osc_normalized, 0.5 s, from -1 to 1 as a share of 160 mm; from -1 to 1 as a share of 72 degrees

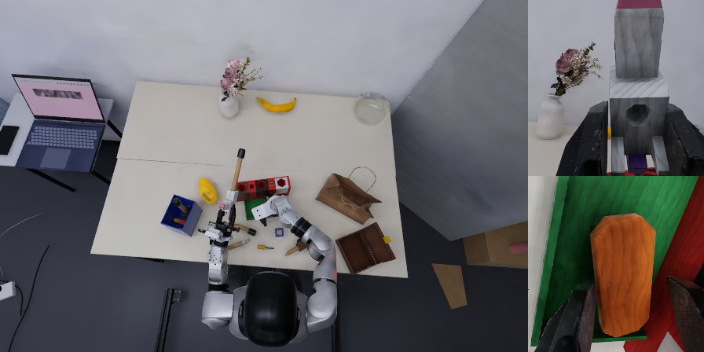R 365 12 28, 28 20 -94, 81 48 34, 43. L 295 151 219, 90 -15 42, -25 -95 20, 26. Camera 66 27 1124, 35 2 -93, 8 -100 1

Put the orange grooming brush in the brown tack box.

[0.000, -0.002, -0.003, 0.000, 0.000, 0.000, -0.03, 0.000, 0.000, 0.000, 0.000, 0.000, 0.000, 1.00]
